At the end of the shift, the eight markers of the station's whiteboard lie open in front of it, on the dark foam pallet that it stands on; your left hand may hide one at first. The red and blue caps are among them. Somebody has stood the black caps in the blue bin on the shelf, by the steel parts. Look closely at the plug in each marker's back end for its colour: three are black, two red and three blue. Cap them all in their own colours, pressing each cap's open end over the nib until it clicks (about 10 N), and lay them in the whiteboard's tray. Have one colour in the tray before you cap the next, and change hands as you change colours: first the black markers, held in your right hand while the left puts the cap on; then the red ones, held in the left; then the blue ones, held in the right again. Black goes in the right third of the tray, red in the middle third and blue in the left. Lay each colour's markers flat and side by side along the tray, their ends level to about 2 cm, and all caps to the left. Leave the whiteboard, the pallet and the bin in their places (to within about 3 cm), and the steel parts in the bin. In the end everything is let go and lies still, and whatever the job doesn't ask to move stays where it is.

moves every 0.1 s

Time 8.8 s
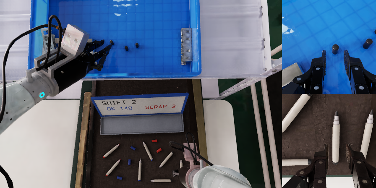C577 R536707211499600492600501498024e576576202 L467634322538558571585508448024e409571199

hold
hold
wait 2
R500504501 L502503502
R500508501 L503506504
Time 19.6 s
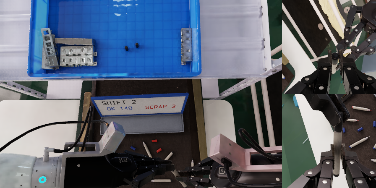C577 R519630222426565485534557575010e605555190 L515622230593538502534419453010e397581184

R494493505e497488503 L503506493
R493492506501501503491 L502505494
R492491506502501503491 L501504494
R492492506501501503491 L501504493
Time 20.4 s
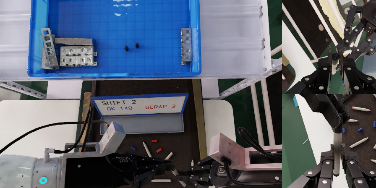C577 R519630223425565485534557575010e604553191 L515622231593538503534419453010e397581183

R495493504 L502505492
R495494503 L502505492
R495494503 L502505492
R495494503 L502505492
R495494503 L502505492
R495494503 L502505492
R495494503 L502505492
R495494503 L502505492
R495494503 L502505492
R495494503 L502505492
R498497500 L499502496499502501515
R501500496 L496498499499502501515
R505506492 L490496502499501501513
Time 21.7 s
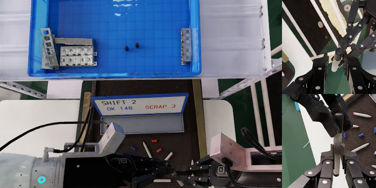C577 R517628223423562487533556576009e606554190 L514622230592538501534419453021e397580184

R513517487 L486491508
R513527496502499495491 L482490518503497500500
R512535506506498493491 L480490528505494501500
R510534508506498493491 L481491529504493502500
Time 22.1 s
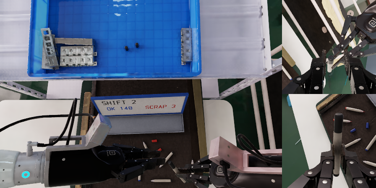C577 R520636224426567490534550579010e607555188 L508619237592539506537421452024e396578184

R508533510505498493491e494500505 L484495532504493503500
R506534514505498493491 L487498536505492503500
R505533517506498492491 L489499540505492502500
R505523510503499494491 L493499524503495501500
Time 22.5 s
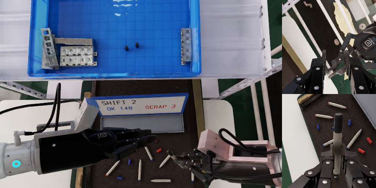C577 R521646231431572494536541583010e605556190 L503619249589541517544425451024e395576184

R506525507503498494491 L493499525503496502500
R507531512505498493491 L492499530504495504500
R508535515506498492491 L490498538504493504500
R507524507503498495491 L495497523503496502500
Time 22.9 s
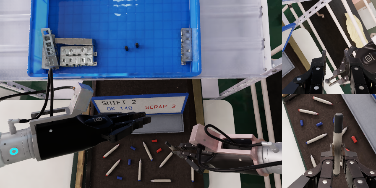C577 R521655237437577499537532587010e601558193 L500619261586544526551429452024e396574186

R506525507503498494491 L493499523503496502500
R507531512504498493491 L490501530503495504500
R507535514505497492491 L488500538504494505500
R508525507503498494491 L495497524503497503500
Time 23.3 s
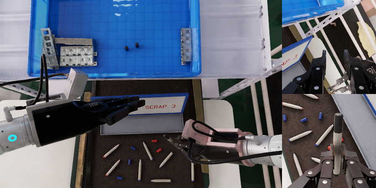C577 R521664243442581502537524590010e597560196 L496619272581547534558434453024e398572189

R508524507503497494491 L494498523503497503500
R509530512504497492491 L490501529503495505500
R509536514505497491491 L487500536503494506500
R507525507503498494491 L494497523503497503500
